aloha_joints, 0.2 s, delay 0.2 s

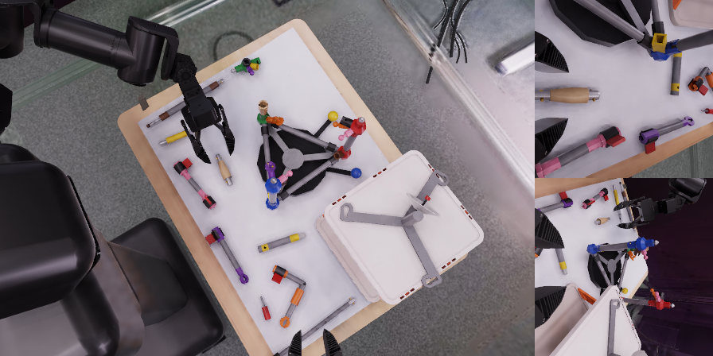R joints -51 -118 88 -128 -61 -21 37, 297 -303 272, 44 77 -46, 87 -49 0, 39. L joints -37 65 -63 -110 19 14 -53, 340 149 57, -8 -64 -77, -99 13 0, 49. Camera 270 -193 1102, 13 21 -97, 85 -53 0
[-0.639, 1.138, -1.098, -1.915, 0.329, 0.249, -0.920, 0.52, -0.887, -2.060, 1.538, -2.225, -1.056, -0.370, 0.651, 0.42]

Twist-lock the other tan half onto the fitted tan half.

[-0.635, 1.117, -1.111, -1.913, 0.309, 0.264, -0.905, 0.53, -0.887, -2.060, 1.538, -2.225, -1.056, -0.370, 0.651, 0.42]
